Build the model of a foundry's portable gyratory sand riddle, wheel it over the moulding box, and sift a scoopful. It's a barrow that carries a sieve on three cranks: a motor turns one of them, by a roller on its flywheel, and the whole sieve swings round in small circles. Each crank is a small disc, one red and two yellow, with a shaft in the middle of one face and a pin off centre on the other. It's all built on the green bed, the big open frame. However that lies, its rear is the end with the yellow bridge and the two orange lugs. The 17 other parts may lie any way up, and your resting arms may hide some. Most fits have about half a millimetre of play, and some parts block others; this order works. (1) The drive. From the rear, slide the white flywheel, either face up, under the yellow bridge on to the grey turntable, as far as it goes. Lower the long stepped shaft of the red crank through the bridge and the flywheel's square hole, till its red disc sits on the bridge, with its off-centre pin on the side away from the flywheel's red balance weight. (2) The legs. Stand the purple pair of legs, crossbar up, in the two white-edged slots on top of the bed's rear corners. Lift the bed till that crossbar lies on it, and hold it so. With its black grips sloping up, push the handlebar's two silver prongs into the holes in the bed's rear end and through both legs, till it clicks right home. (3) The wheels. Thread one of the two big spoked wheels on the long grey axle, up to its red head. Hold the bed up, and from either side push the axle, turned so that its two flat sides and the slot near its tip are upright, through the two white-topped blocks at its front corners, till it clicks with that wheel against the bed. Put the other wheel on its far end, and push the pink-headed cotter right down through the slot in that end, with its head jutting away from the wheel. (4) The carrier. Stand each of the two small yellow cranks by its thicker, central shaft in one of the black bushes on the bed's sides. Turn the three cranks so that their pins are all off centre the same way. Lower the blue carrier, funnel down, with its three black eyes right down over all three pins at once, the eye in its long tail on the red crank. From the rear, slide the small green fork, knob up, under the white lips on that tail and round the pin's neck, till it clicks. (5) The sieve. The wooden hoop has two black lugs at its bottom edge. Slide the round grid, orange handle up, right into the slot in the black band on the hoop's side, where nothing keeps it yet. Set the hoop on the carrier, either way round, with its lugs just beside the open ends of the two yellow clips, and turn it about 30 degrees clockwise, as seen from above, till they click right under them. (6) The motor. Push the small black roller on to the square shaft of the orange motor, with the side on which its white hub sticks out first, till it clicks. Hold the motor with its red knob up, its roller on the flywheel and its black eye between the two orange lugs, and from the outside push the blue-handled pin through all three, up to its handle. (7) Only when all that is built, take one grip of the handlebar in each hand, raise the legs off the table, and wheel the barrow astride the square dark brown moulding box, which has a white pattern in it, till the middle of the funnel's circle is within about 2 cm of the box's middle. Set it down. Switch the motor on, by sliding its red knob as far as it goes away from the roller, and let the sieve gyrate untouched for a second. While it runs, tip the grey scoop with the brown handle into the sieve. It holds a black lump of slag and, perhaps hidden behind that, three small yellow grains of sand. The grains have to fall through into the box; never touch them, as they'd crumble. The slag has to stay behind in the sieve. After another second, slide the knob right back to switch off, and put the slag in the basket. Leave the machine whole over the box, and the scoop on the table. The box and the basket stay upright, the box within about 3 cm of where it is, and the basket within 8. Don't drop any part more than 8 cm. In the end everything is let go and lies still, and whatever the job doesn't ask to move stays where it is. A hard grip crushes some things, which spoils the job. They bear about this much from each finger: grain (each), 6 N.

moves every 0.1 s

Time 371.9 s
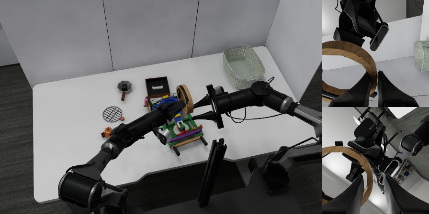C555 R522722400404522481529569434028 L518724411586494551495598520008

R492500503
R494499504
R497498505
R498497505501502500472
